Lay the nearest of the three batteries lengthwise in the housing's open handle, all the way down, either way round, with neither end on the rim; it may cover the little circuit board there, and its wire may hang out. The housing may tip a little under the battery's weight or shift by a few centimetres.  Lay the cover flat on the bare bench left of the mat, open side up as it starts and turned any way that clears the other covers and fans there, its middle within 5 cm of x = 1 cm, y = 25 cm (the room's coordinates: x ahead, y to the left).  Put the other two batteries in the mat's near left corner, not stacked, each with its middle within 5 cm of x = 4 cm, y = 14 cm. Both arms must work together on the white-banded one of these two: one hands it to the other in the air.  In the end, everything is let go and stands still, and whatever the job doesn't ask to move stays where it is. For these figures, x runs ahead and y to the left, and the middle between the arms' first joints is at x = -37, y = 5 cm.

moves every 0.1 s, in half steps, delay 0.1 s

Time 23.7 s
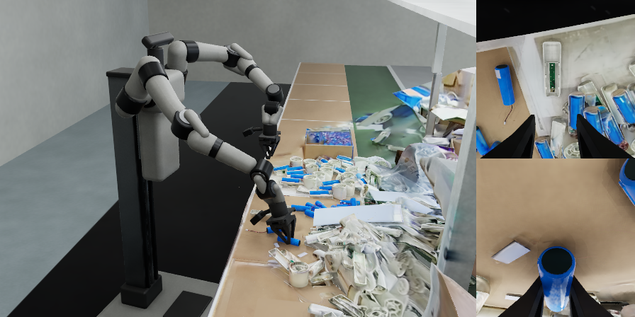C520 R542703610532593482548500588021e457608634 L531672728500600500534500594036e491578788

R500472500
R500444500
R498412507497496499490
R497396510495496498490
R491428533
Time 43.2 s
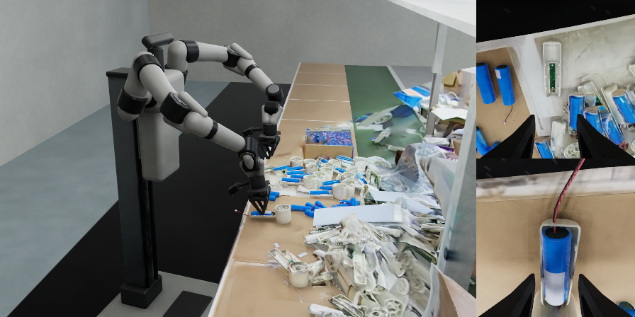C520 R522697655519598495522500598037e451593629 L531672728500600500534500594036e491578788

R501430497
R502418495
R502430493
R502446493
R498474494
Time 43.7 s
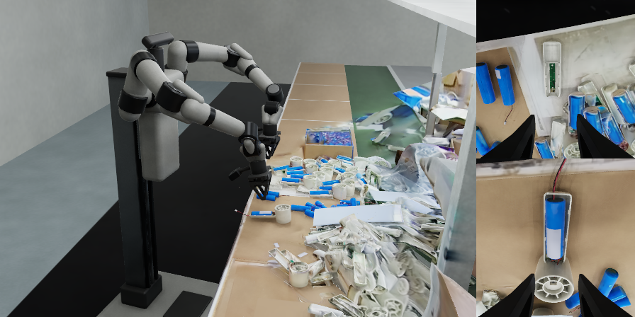C520 R523681655520598496522500598037e448585628 L531672728500600500534500594036e491578788

R495492498
R495500498
R495500498
R495500498
R495500498
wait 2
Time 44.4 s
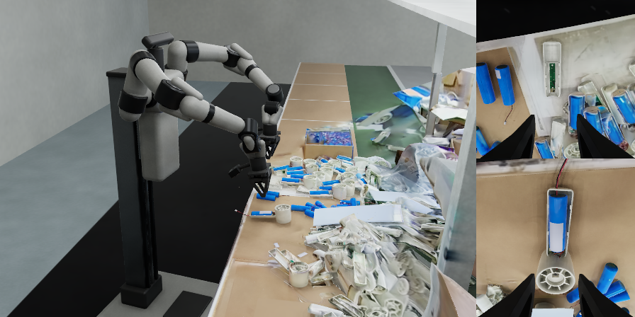C520 R523680654520598495522500598037e448584628 L531672728500600500534500594036e491578788

hold
hold
hold
hold
hold
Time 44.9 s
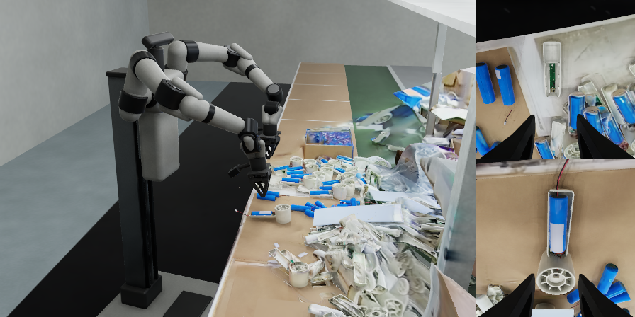C520 R523680654520598495522501597037e447584628 L531672728500600500534500594036e491578788

hold
hold
hold
hold
hold
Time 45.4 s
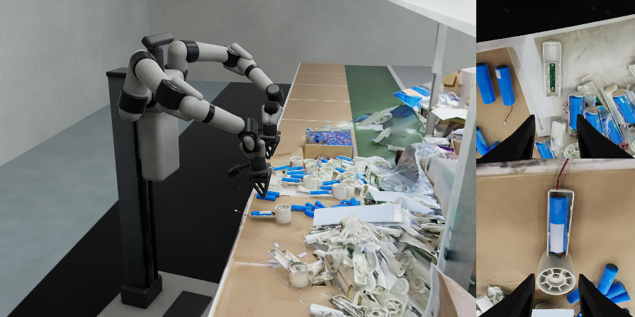C520 R523680654519598495522501597037e447584628 L531672728500600500534500594036e491578788

hold
hold
hold
hold
hold
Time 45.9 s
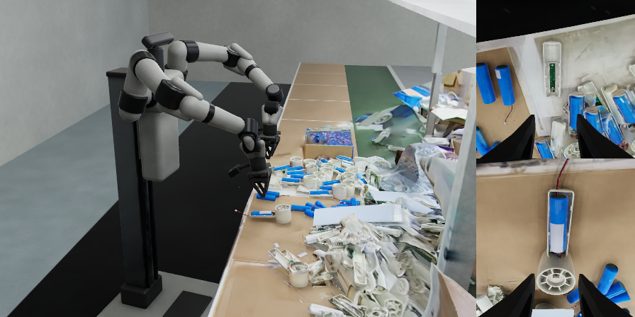C520 R523680654519598495522501597037e447584628 L531672728500600500534500594036e491578788

done
